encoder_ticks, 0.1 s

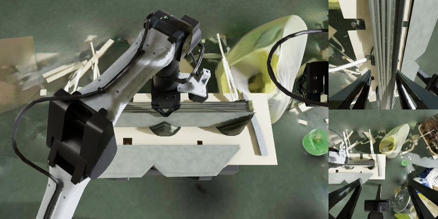R joints -12 78 99 -83 -5 -12, 282 -293 310, 48 -1 -88, 2 -100 2, 98. L joints -34 137 130 -89 5 56, 351 -9 87, -14 0 -99, -99 1 14, 53. Camera 53 2 712, 41 -1 -91, -1 -100 1
1913,2933,3177,1102,1990,1913,98,1657,3608,3525,1034,2100,2690,53

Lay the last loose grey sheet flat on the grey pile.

1913,2933,3177,1102,1990,1913,98,1631,3498,3406,1107,2041,2656,54
